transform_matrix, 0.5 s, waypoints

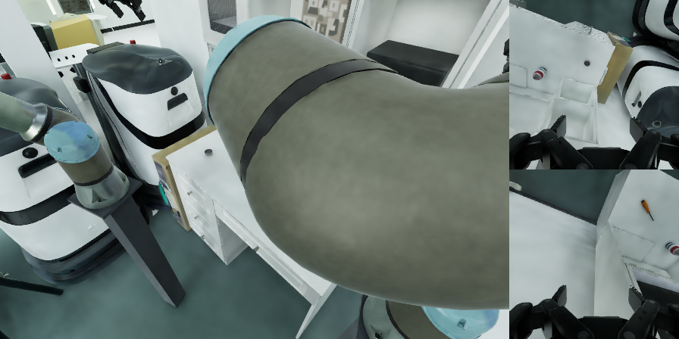R 373 -503 681, 48 -2 -88, -2 100 -3, 88. L 368 501 680, 48 -1 -87, 0 100 -1, 88. Camera -261 -226 870, 65 31 -70, 43 -90 0
right matrix: -0.879 -0.022 0.476 0.373 -0.033 0.999 -0.016 -0.503 -0.475 -0.030 -0.879 0.681; gripper: 0.088
left matrix: -0.875 0.003 0.485 0.368 -0.002 1.000 -0.010 0.501 -0.485 -0.010 -0.875 0.680; gripper: 0.088

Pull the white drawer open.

right matrix: -0.905 -0.108 0.412 0.378 -0.112 0.994 0.015 -0.448 -0.411 -0.033 -0.911 0.621
